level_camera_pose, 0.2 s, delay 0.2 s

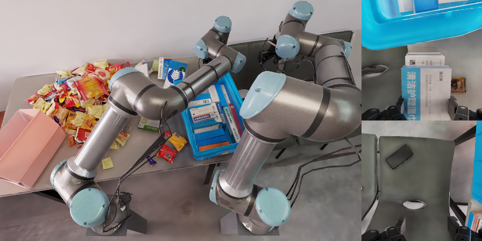R 400 770 753, -3 98 17, -98 1 -21, 66. L 164 897 869, -1 98 19, -100 0 -6, 65. Camera 993, -2 87 50, 100 2 0
R600692438497598517402501479066 L541724467499598519400500494065

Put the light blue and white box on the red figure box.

L541729467499598519400500493064
